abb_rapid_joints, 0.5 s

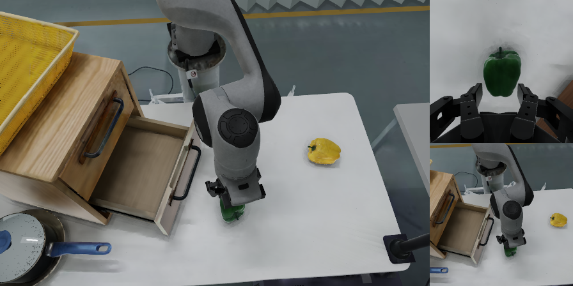R joints -26 36 23 -98 -17 130 -40, 668 -77 119, 0 0 -100, -3 -100 0, 50. Camera 915 -188 884, -46 13 -88, 30 95 -2
MoveAbsJ [-26.4,35.9,22.9,-97.9,-17.1,130.2,-39.6], vmax, fine, tool0;
g_MoveTo 49.9;

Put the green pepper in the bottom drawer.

MoveAbsJ [-24.0,42.7,19.8,-95.3,-19.0,134.3,-35.2], vmax, fine, tool0;
g_MoveTo 84.8;
